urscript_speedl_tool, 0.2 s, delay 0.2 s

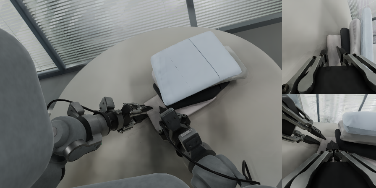R -139 697 522, -40 25 88, 90 -9 43, 0. L -184 710 526, 54 64 54, 62 -74 26, 29. Camera 733, -22 74 63, 96 28 0

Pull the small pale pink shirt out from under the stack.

speedl(in_tool([0.000, 0.000, 0.000, 0.00, 0.00, 0.00]), a=5) # right
rq_move(255) # right
speedl(in_tool([-0.002, -0.004, 0.003, 0.00, 0.00, 0.00]), a=5) # left
rq_move(189) # left
